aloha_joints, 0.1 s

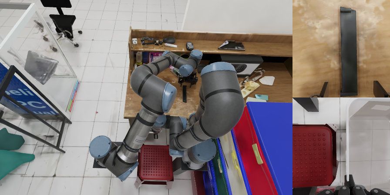R joints -4 -98 -159 -12 84 -4, 176 -34 -53, 10 1 -100, 100 0 10, 3. L joints -124 -137 -67 -71 87 151, 529 -274 37, -10 1 -100, 10 100 0, 71. Camera -191 44 1034, 52 -1 -86, 2 -100 2
[-2.172, -2.383, -1.168, -1.245, 1.520, 2.632, 0.81, -0.065, -1.717, -2.784, -0.205, 1.473, -0.070, 0.03]

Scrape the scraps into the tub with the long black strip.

[-2.172, -2.387, -1.172, -1.238, 1.520, 2.632, 0.77, -0.065, -1.717, -2.784, -0.205, 1.473, -0.070, 0.00]
